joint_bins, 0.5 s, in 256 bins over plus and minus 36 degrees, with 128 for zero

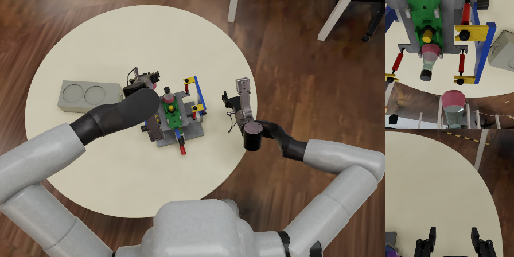R joints 81 55 -109 -111 99 -4 -51, 544 -199 150, 86 5 -50, 6 -100 0, 52. L joints -130 29 121 -98 12 -7 -61, 548 109 342, 67 4 -75, -14 99 -8, 22. Camera 63 -4 1176, 33 -2 -94, -11 -99 -2

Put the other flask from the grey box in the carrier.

128 128 128 128 128 128 128 189 115 120 128 109 110 139 110 0
